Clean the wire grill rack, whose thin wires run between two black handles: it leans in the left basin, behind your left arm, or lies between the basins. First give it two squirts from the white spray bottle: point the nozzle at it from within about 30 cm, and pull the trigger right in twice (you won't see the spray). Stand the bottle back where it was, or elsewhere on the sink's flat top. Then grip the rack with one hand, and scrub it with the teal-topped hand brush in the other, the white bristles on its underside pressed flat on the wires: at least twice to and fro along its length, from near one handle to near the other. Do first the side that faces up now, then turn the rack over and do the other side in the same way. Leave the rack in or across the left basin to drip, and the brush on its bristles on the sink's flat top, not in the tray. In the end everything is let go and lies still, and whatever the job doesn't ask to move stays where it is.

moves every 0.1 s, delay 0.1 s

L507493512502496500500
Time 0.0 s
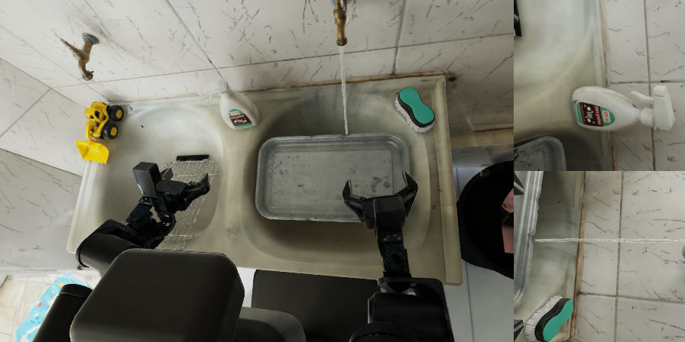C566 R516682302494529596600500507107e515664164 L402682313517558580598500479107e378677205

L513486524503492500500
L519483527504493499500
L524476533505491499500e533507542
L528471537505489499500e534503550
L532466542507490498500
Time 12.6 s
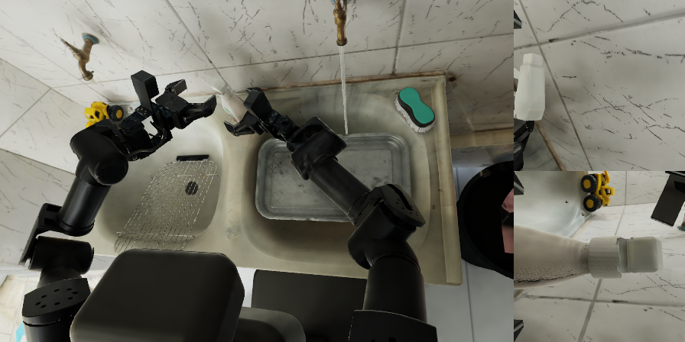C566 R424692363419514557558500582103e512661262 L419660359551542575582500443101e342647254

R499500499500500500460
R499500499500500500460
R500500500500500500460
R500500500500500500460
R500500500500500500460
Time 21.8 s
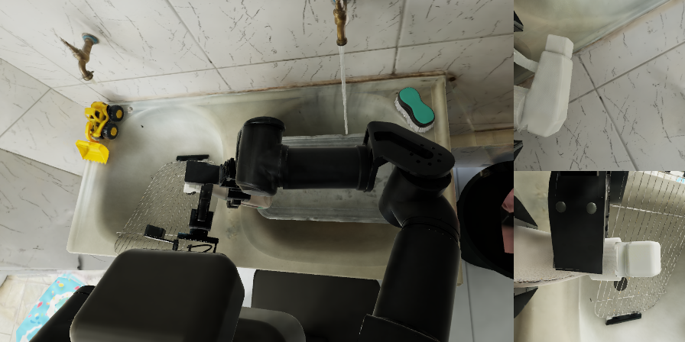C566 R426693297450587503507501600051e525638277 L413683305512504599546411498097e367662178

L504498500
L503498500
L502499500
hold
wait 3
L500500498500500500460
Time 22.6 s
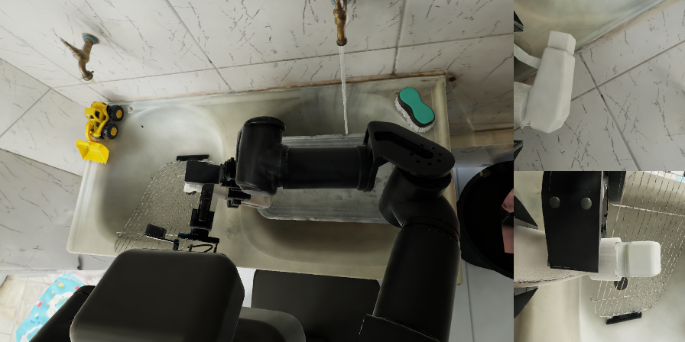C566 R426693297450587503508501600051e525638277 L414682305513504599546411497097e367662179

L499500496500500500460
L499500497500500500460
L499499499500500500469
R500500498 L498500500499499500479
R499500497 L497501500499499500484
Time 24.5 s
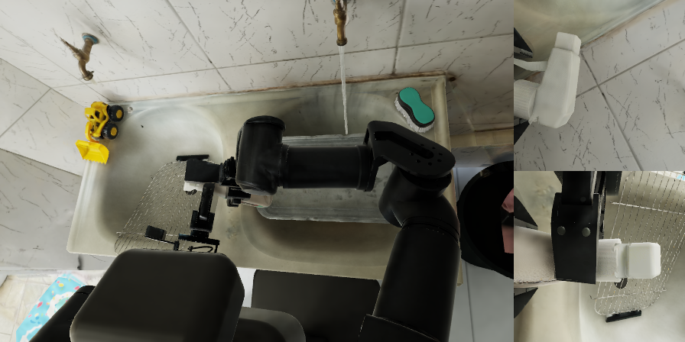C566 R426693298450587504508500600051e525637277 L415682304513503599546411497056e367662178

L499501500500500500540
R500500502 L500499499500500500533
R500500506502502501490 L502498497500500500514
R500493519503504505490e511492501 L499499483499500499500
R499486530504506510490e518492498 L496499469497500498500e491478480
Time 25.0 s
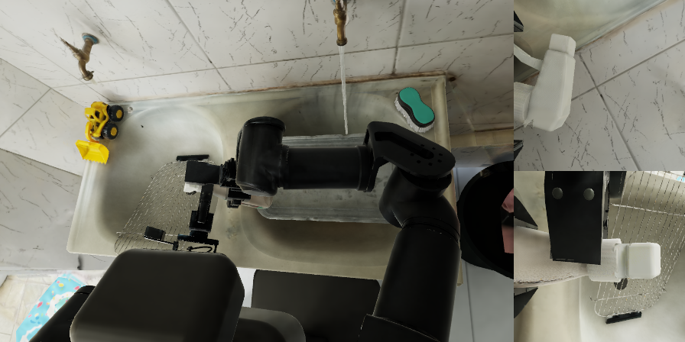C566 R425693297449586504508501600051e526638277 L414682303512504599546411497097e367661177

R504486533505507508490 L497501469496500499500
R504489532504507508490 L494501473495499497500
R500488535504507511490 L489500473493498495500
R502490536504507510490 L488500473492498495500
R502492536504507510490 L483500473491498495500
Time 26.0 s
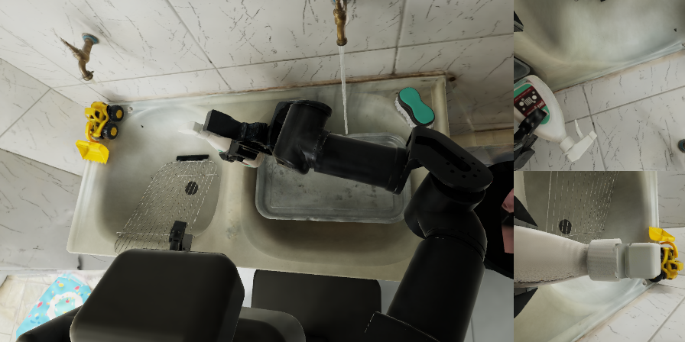C566 R424683330425560528531494595051e535641272 L398681276507524597532408521097e353631163

R501497522502504507490e496513494 L484500485495499498500
R500499519502504507490 L484502486495499498500
R497497526504505509490 L476502483493498496500
R500499533504507510490 L471503479492499496500
R500499520502505506490 L483501486495500498500
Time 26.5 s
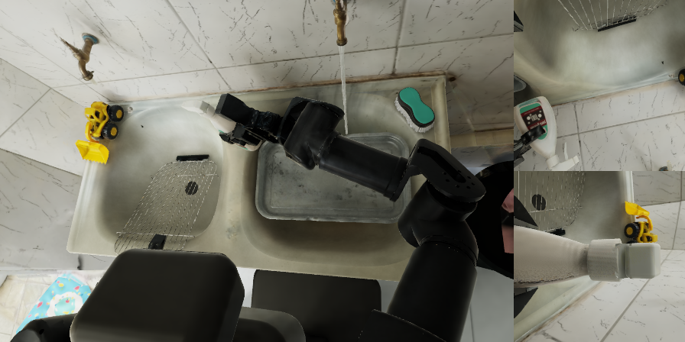C566 R425682343420547538540494592051e533646269 L386682267505535594524408532097e343613165

R499500517502504507490 L482502487495499499500
R498499523504505509490 L474504484494498496500
R500503527504506510490 L469505481492499496500
R499502516502504506490 L482502488495500499500e501469504
R499503513502504506490 L482503489495500499500e507474499
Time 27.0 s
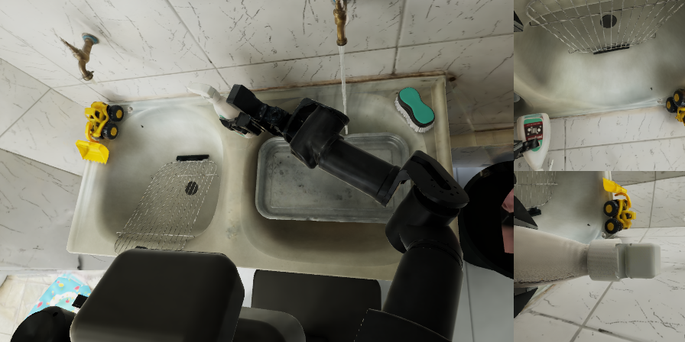C566 R424683354418534546548496588051e528651267 L374684259505543590517411542097e337594173

R499502516503504508490 L473507486494498496500
R500506518503505508490 L466508484493498498500
R499504511502503505490 L479505490495499500500
R498503507501503504490 L480506491496499499500
R499502508502503505490 L475510488495499496500e506488499
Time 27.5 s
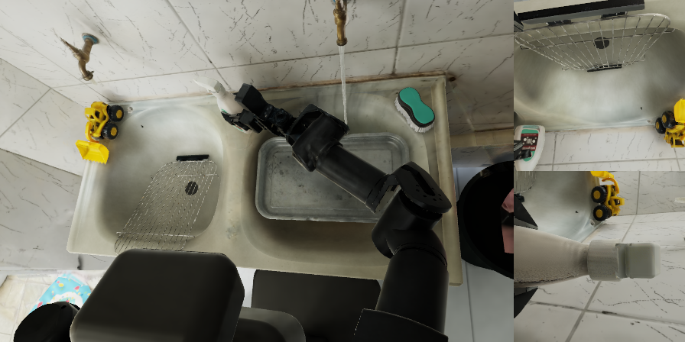C566 R424686360418524552553498585051e523655266 L363687253505551586511414551097e339583175

R499504508502503505490 L471511487494499498500e506489498
R499503505502502504490 L479507492496499499500
R499503504502501503490 L485507494497499499500
R499503503501501502490 L486508495497499499500
R500503503501502502490 L488508495497499499500
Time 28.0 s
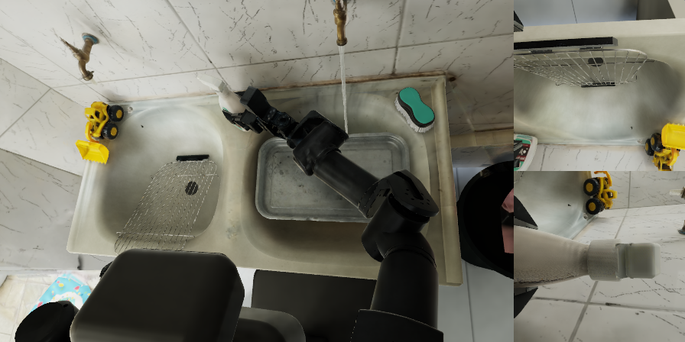C566 R424689362419518555556499583051e518657265 L353691248506558582506418557097e340579175

R499501502 L490507496
R499501502e498497503 L492506497499500499500
R499500502501501502490e499496504 L494505498499500498500
R500499503 L495503499
R501499504 L495503498499499499500
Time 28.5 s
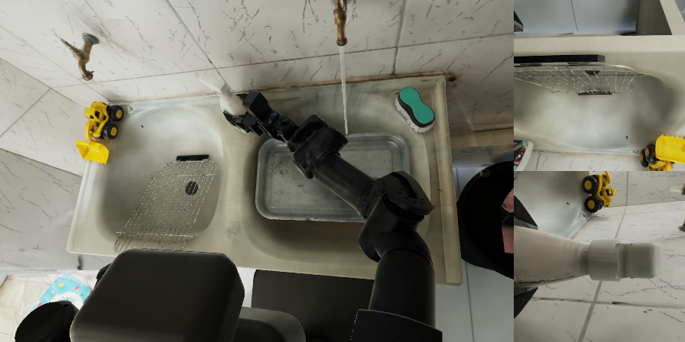C566 R424691362419516557558501582051e517657265 L348695247506560580504420560097e338580177

R500500502 L495504498
R499501501 L496504498499500499500
L497502499
hold
hold
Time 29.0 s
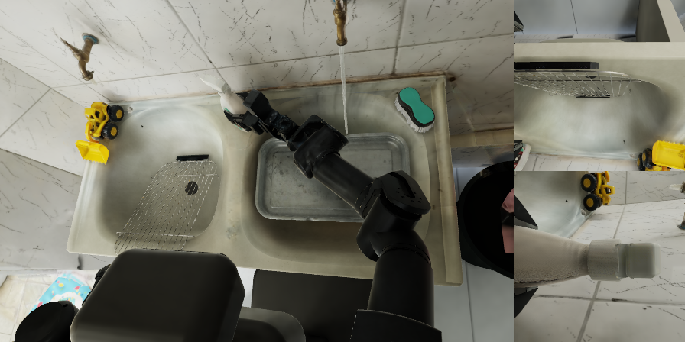C566 R424691363419515557558500581051e516657265 L346696246506561579503421561097e338580177

hold
hold
R500500501501500501532 L500500500499500500460
R501500501500500501532 L500501500500500500460
R502501499500501500527 L501501501500500500460
R503501498500501499510 L501501500500500500466
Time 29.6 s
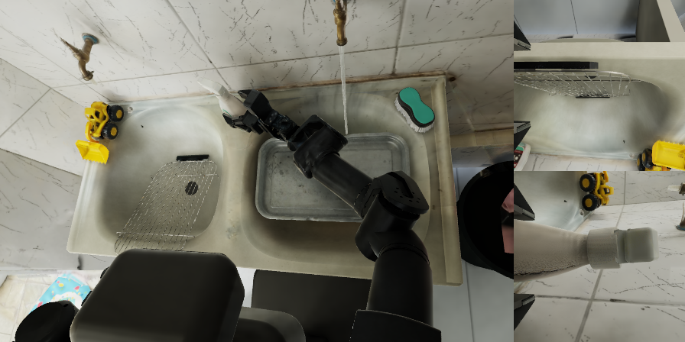C566 R424691363419514557558500582076e516657265 L346696246506561579503421561063e337580177

R515500490498501499500 L500502501502500500478
R527499483497501498500 L500503502502500500489
R530499481497501498500 L500503501502500500500
R531500482496503496500 L500503501
R533499482494504495500 L500505501502500500500
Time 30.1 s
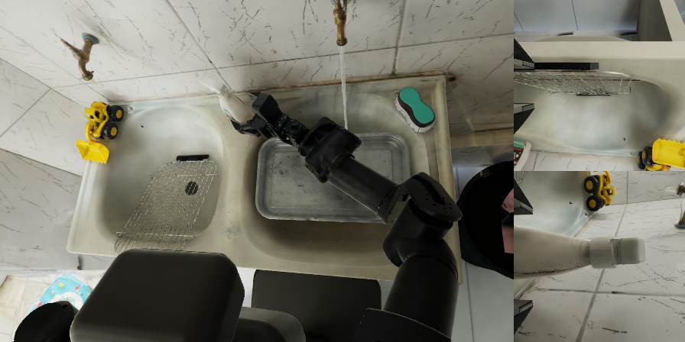C566 R433689357421518559560501580081e529657261 L347697246507559580502419559035e337582177

R533498483494504495500 L500504502503500500500
R535498486494504495500 L500504501503500500500
R536498487494504495500 L500504501
R537497489495504495500 L500505501502500500500
R536497490495504496500 L500504502503500500500
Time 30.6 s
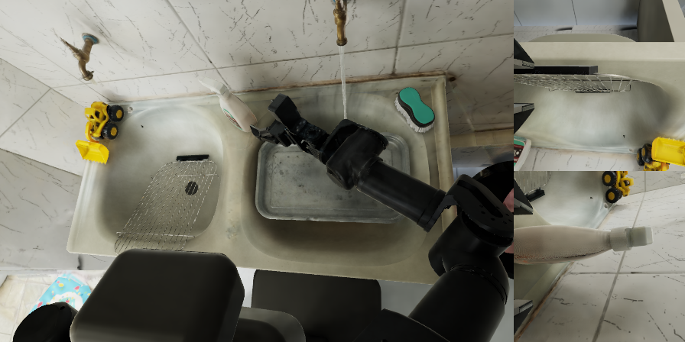C566 R449688349428532561566504575081e546652255 L347699246507556583502417556035e336586177

R537498492494504496500 L500505502503500500500
R538498492494504495500 L500504502503500500500
R539497494495504495500 L500504501
R539496495495504495500 L500505501502500500500
R539497496495504495500 L500504502503500500500
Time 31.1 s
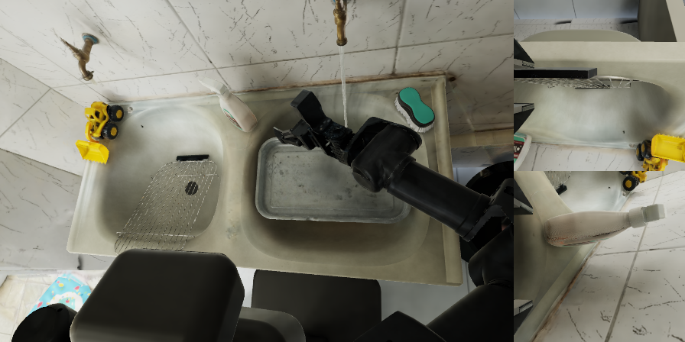C566 R467688344435545561571507571081e559646249 L347701247507552585502415552035e335590177

R539497497495504495500e515490487 L500504502503500501500
R540497498495504495500e514491487 L500504501503500501500
R538498496495504496500 L501505501503500500500
R539500497495504496500 L501505503
R539500498495504496500 L500505504502501500500
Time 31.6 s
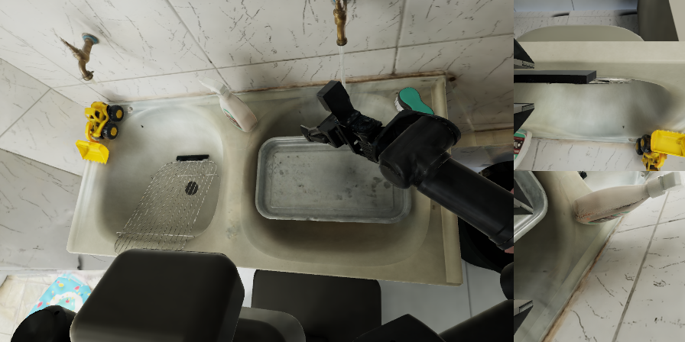C566 R485687342443556560575507565081e566639244 L347703247506548588502412548035e334594176

R539498499495505495500 L500505504503501500500
R539498500495505495500 L501506505e502512496
R539497501495504495500 L501505506502500500500e502511495
R540498501495504496500 L500504507
R541498503495504496500 L501504507
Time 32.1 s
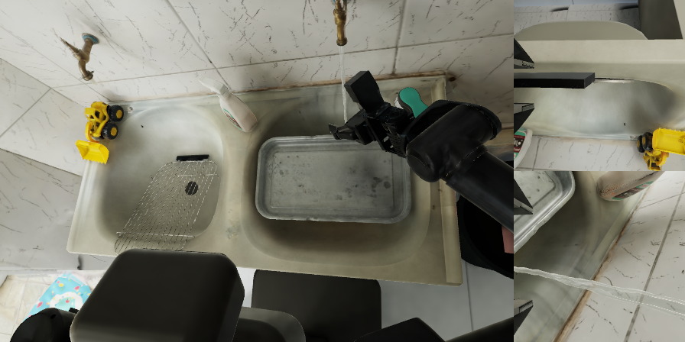C566 R504688340452567557580507560081e572632241 L347705250507544589502410544035e334599176

R541500502495505495500 L501504507
R540499503495505495500e503495497 L500504507
R540499503495504496500e502496499 L500504507
R540500504495505496500 L500504508
R540502503494505495500 L500504507
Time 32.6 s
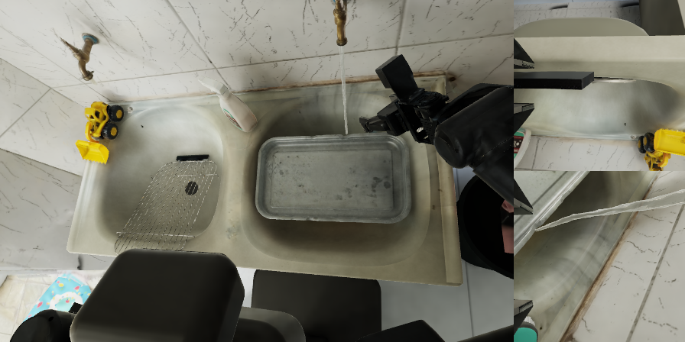C566 R523688341462576552584505554081e574628239 L347707253507544589502410544035e333602176

R539500505495505495500 L500503507
R538501505495505495500 L500503507
R533502504495504496500 L500503507
R523501504496503498500 L500503505
R517502504497503498500 L500502504
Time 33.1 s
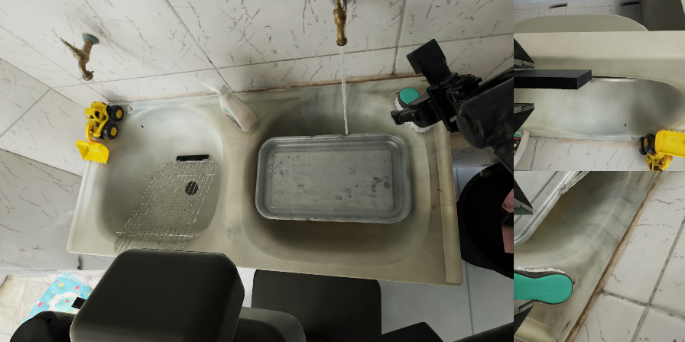C566 R541689342472584547588503547081e574625242 L347709256507544590502410544035e332604178

R516503504497503497500 L500502505
R514503503496502497500 L500502505
R511502503497502498500 L500502504
R509501504 L500502503
R508502503498501499500 L500502502
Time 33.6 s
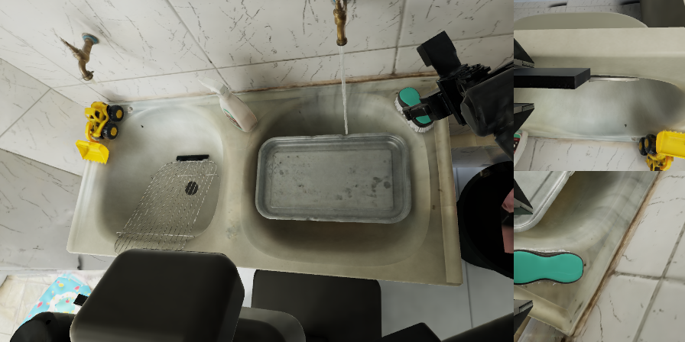C566 R548690343478588543590501544081e572624245 L348709258507544590502410544035e332606178

R505502502 L500501502
R502501502499501500500 L499502503
R504503502498502499500 L500503505e502506498
R504504502498502498500 L500503506e502507498
R503503503 L500502506
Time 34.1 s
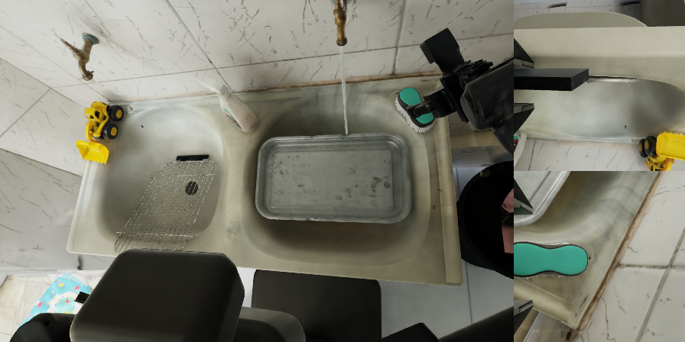C566 R550691344481589541591501542081e571624247 L348711259507544589502410544035e331607178

R502502502 L500501503
hold
hold
hold
hold
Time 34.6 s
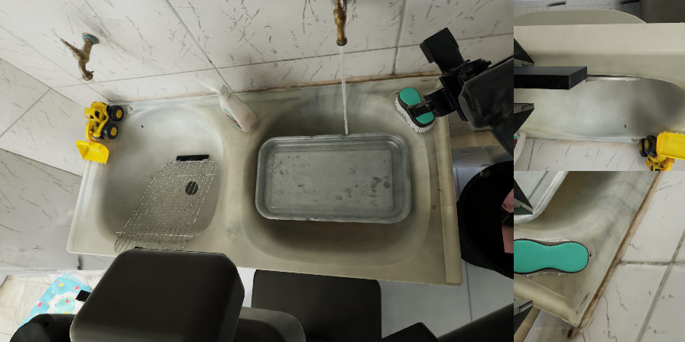C566 R551692344482590540591500542081e571625248 L348711260507544590502410544035e332608178

hold
hold
R497513506499501500500 L500501501496500500465
R494523511 L500502501492500500465
R492525510 L500500501492500501478
R495516505 L501497502496500501484
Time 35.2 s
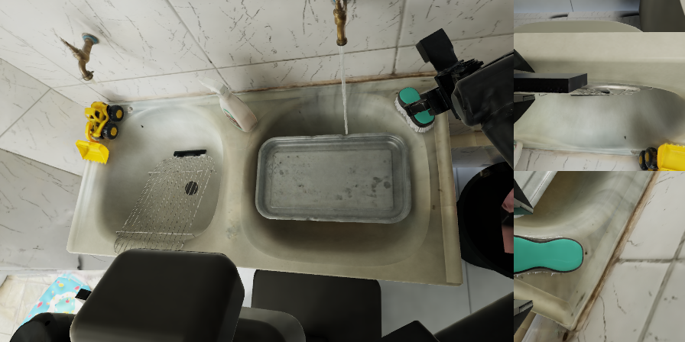C566 R549697348482590540591500541081e568627251 L347712260507551585502414551017e331606179

R497514503 L501497502497500500485
R497514505 L501498503496501500485
R497515503 L500498503497501500485
R497512502 L501497503498500500490
R498510502 L501498502498500500490
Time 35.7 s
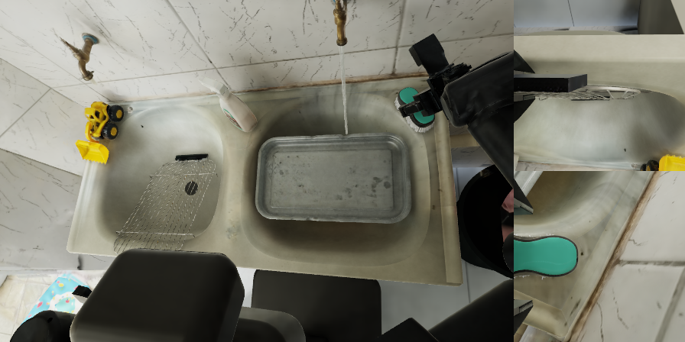C566 R548703350482590540591500541081e565630254 L347713260506558581503419558016e331603180

R498508502 L501497503499500500490
R499508501 L501497502499500500490
R499507501 L501498502499501500490
R499508501 L500498502499501501490
R498507501 L500498502499500501490
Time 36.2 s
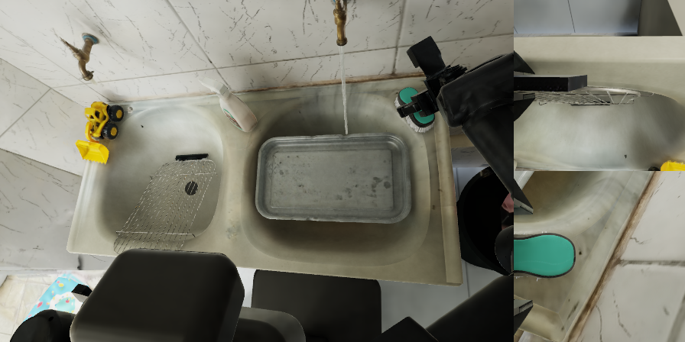C566 R547707352482590540591500541081e563631255 L347713260506561579503421561015e330602180

R499505500 L501498502
R500502499 L501498502
hold
hold
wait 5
R500500500500501500460
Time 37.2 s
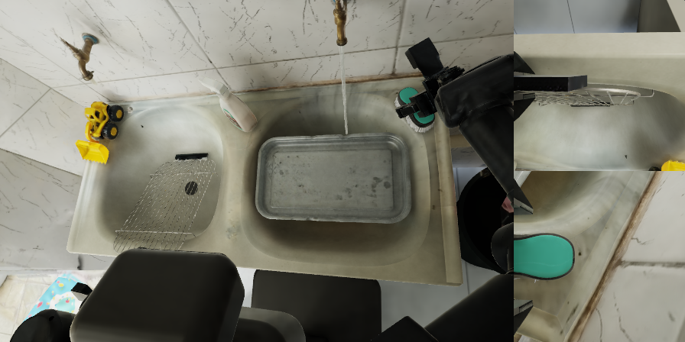C566 R547708352482590540591500541081e563631256 L348712261506562578504422562014e330602180

R500500500500501500460
R500500500500500500460
R500500500500500500460
R500500500500500500460
R500500500500500500460
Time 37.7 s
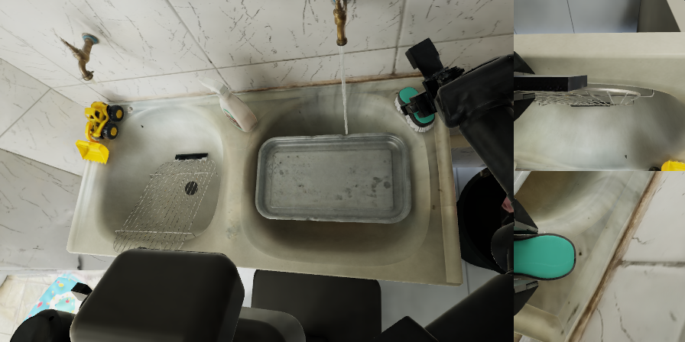C566 R547708352482590540591500540047e563632256 L348712261506562578504422562014e330601180

R500500500500500500460
R498495500 L500485497504501499490
R497491499500501501490 L499470494509502499490
R498490499 L498473494508502499490
R498489498501501502490 L498475489507504499490
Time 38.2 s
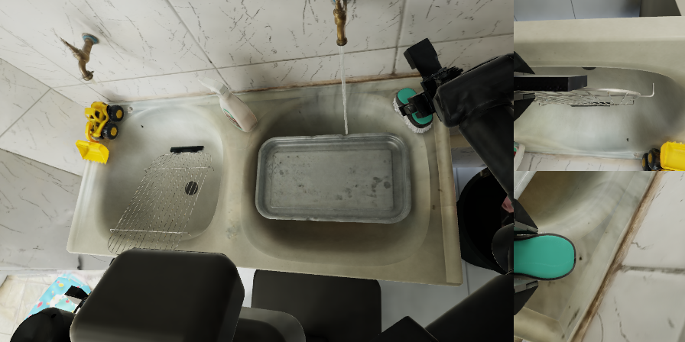C566 R546707351481590539592501540046e563631255 L348705260508556583503417555014e333597177

R494488496 L499470485509507499490e514480486
R495490496500501501490 L497475485508506499490e513483488
R491488494500501502490 L498478485507507499490
R487485491 L504477484508511498490
R483484488500501502490 L507480485506512498490
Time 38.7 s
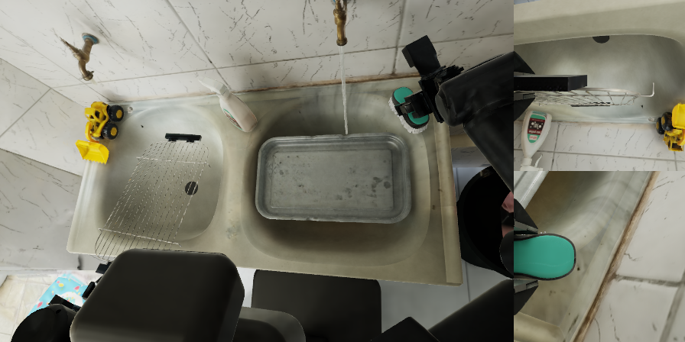C566 R542701348479589540592504539046e565630253 L349691254521541589507409540014e338589173

R480484487500502502490 L508485487504512499490
R478484485501502502490 L512487491504513499490
R476484484501501503490 L515489493503513499490e500497502
R475486482 L519491496503513498490e499499502
R474486482500501502490 L520491499503513498490
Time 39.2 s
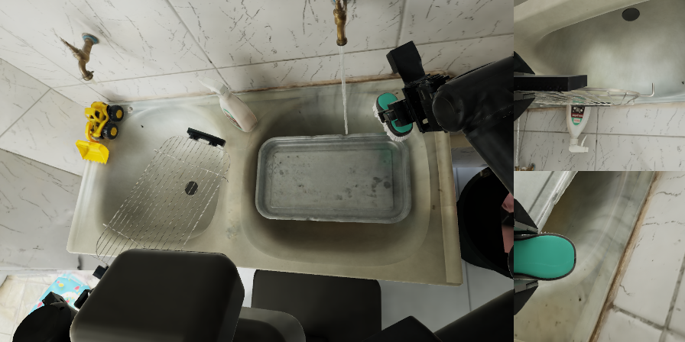C566 R530693341477588541593508536046e567632249 L356683248543533584513406531014e337584175

R483491488 L513495501502509499490
R484492488 L517496502501510499490
R478489484500501501490 L525496503501513499490
R481491488 L522496504501511499490
R482492488500500502490e504496496 L524497506501511499490
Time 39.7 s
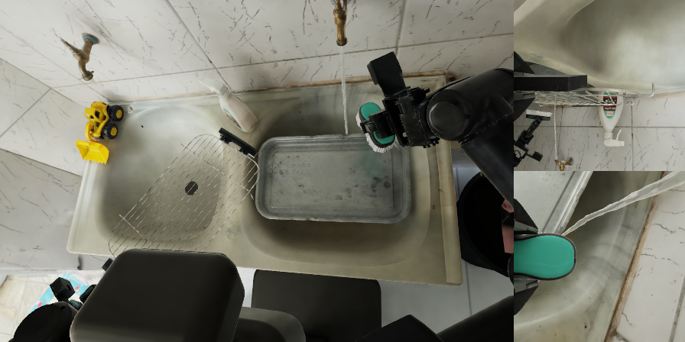C566 R519688333476588541593510535046e568634247 L366680249559530575517405524014e335584179

R476489485e504496496 L531498508500514499490
R481491487500501500490 L529497508500512499490e493509506
R482492489500501501490 L527498510501511499490e494511505
R480493487 L530498514501512499490
R478492485500500502490 L535497516501513499490
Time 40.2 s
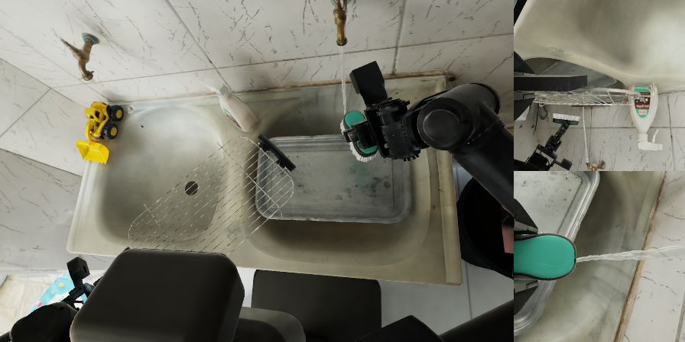C566 R509683326474588541594512533046e569634245 L379680253574530561522405521014e331588183

R479493485 L534498516501512500490
R480493485500501501490 L534499516500512500490
R479493485 L535498517500512499490
R486496491 L523498512501507499490e492515513
R486497491500500502490 L523498512501507499490e493516513
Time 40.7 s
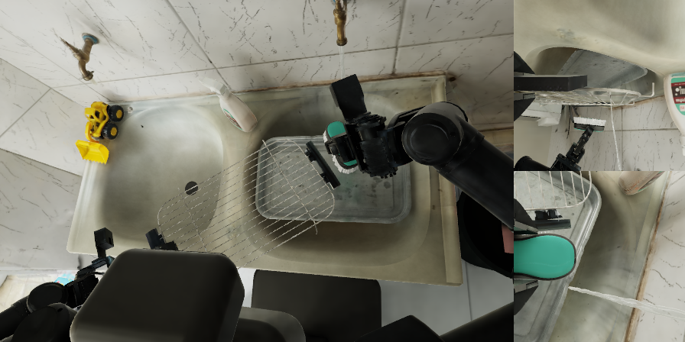C566 R499679319473587541594514532046e569635244 L395680261584531544527405516014e324595194

R482494489 L528500515500508500490
R479494486500500502490 L534499518501510500490
R486496491 L523498512501507499490
R486497490 L522498513500506499490
R483495489500501501490 L527501517500507500490
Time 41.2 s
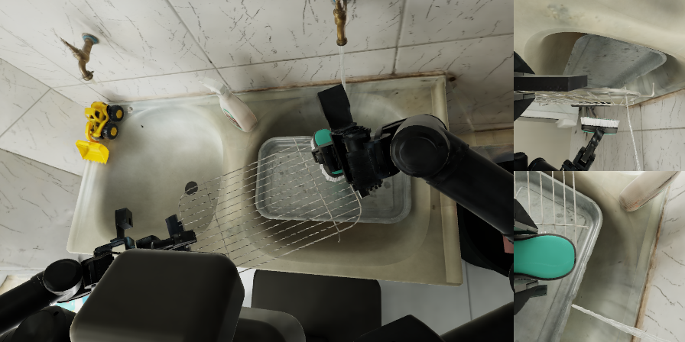C566 R492676314471586542594516531046e568636244 L407681267589532533530405512014e320603206

R479494487 L533500520501509500490
R486497491 L521499513500506500490
R486497491500500502490 L521499514500506500490
R485496490 L526502518500507501490
R482496488499501502490 L532500520501508501490
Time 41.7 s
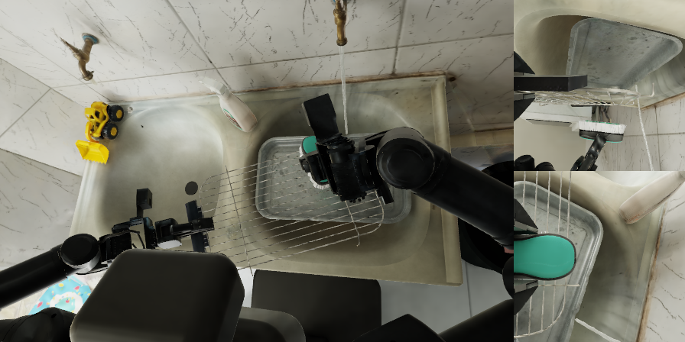C566 R484674309470586542594518530046e567638245 L419682275592534522532406509014e319609222

R487497492 L520500514501505500490
R488498492 L520500514501505500490
R487497492500500501490 L526502518500506501490
R484497489500500502490e499498503 L532500521501507501490
R489498493e502495502 L521499515501505500490
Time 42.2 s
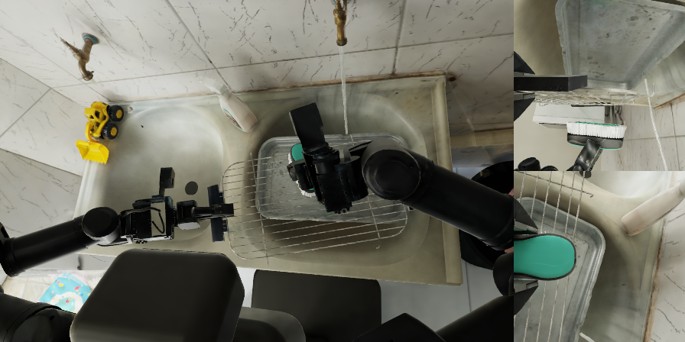C566 R477672305469585542594520529046e565640246 L432683284593535512535406505014e323615241

R492497495500500501490 L520500515501504500490
R492497495 L525502518500505501490
R490498493500501501490 L530501520500506501490
R491498495 L521500515501505500490e517499530
R493499496e503493502 L517500512501504500490e515498525
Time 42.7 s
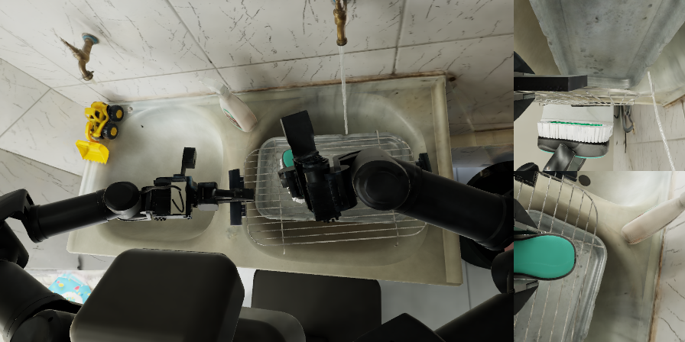C566 R473671302468585542594522528046e564640247 L444684292593536504536407502014e330618257

R495500497500500501490e504491502 L515502511500503501490
R498499498 L515502510
R498499499 L512501508500502501490
R498499499500501501490 L510500507
R498499500 L508500507500502500490
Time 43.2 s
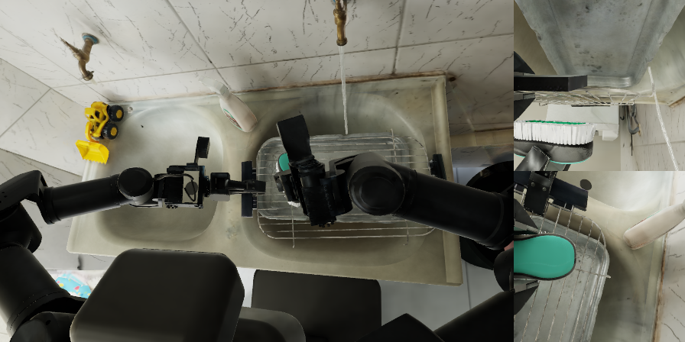C566 R471671300467585542593523528046e564638248 L451685296593538500538407500014e336619266

R498500499e504492501 L507500505
R498500499e504491502 L506499505
L506499505500501500490
R500498501 L505499504
R498499500501500501490 L503498503501501503490
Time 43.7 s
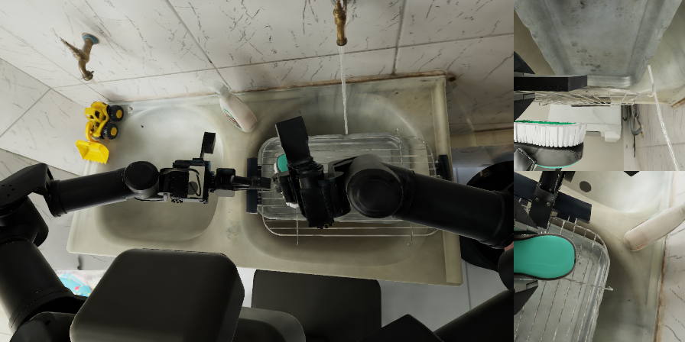C566 R470671300467584542593524527046e565637249 L454686298592538498538408499014e339619270

R497501499501501502490 L501499502501500505490
R498501498 L501498501500500503490
R499501498e502496500
Re502495501 L499502500
L499503500
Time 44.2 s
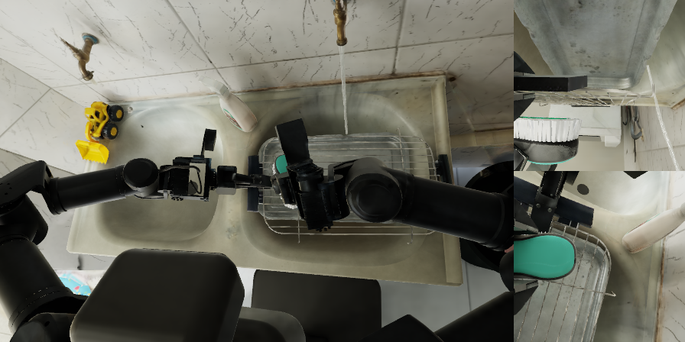C566 R469671299465583543593525526046e565637248 L455685299591541498541409499014e340618271

L498503500
L499503500
L499502500
hold
hold
hold
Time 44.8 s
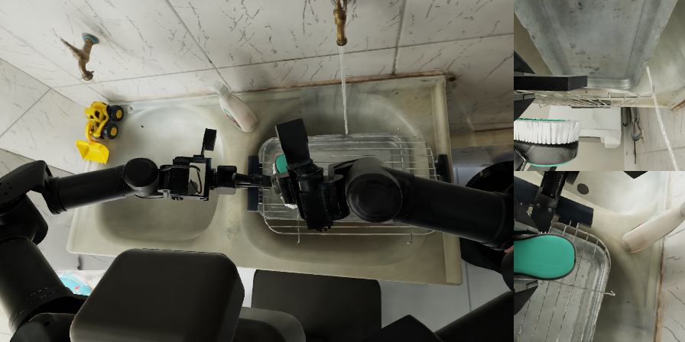C566 R469671299465583543593525527046e566636248 L455685299591542498542409499015e340618271

R498507500
R496512501
R495514500
R495511500500499500490
R495509499
R496509499
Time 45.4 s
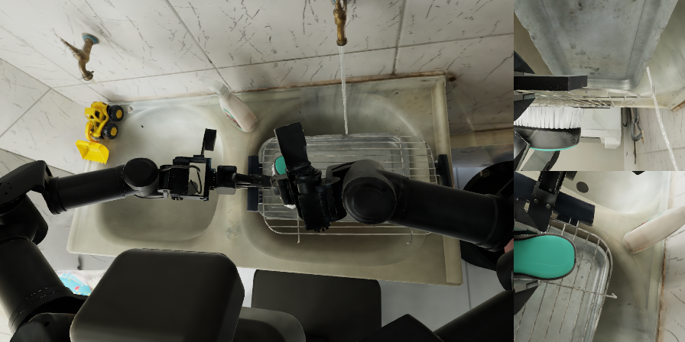C566 R468675300465583544593524527046e565638248 L455685299591542498542409499015e340618271

R496509499
R497509500
R497507500
R498505499
R499503499
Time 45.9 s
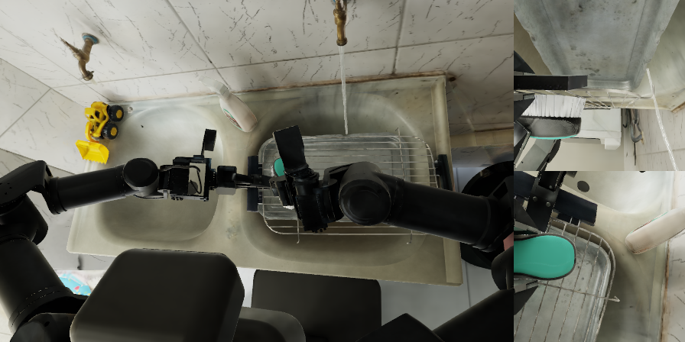C566 R466678300465583544593524528046e563640248 L454686299591542498542409499015e340618271

R499503499e501497501
R499503499
R500503499
R500502499
R500502499
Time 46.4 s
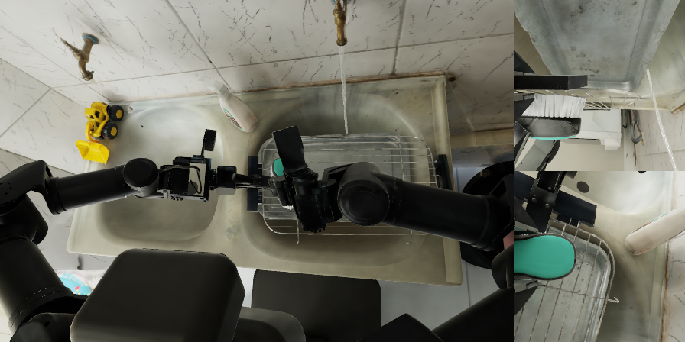C566 R466678300465583544593525528046e563639249 L454686299590543498543410499015e340618271

R501502499
R500502499
R500502499
R500502499
R501502499
R500502499
R500502499
R500503499
R500505499
R500505499
R500505499
R500504499
R501504499
R501504498
R501504498
R500504499
R500504498
R501504498
R501504499
R500504499
R500504498
R501504498
R515507499498502502490
R530509498497504504490
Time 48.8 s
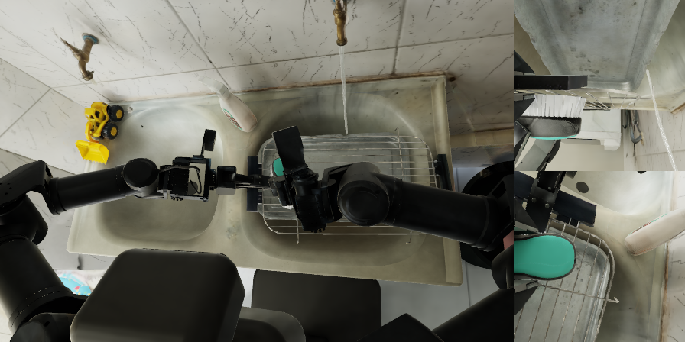C566 R466679300464582544592526528046e564639248 L454686299590543498543410499015e340618271

R541512498496507503490
R530510499497506502490
R529510498497505500490 L498502501
R533511498497506499490 L498502501
R539513498498508499490 L498502501
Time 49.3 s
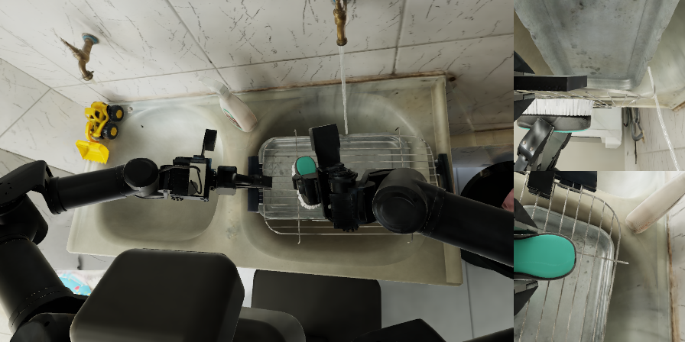C566 R480682300463582543593532519047e574632236 L455685298591542497542409499015e340618271

R526509498499505499490 L498502501
R526509498498505499490 L498502501
R531510498498506500490 L499502501
R539512499497507499490 L499502500
R527508500498505499490 L499502500
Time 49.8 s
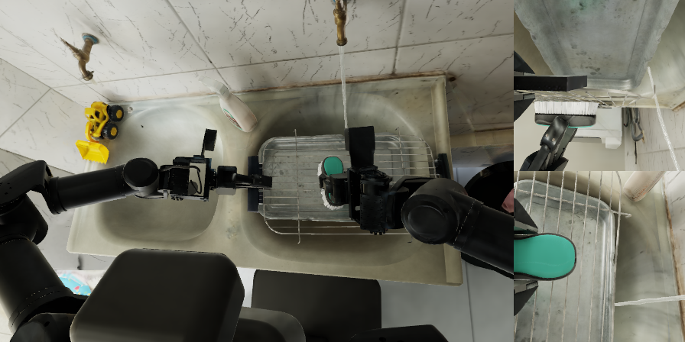C566 R495687300467583545594533509047e579624227 L455685298591542497542409499015e340618271

R527508500499506497490
R532509500499506495490
R538511499498507494490
R523507500499505496490
R524506500498505494490
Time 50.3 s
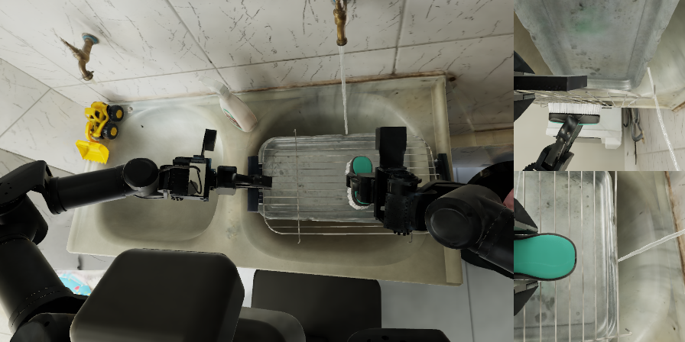C566 R510691300477586545596527498047e582617221 L455685299591542497542409499015e340618271

R531507500497506491490
R538508500497507489490
R536508500498507493490
R536508501499507498490
R537508501499507500490
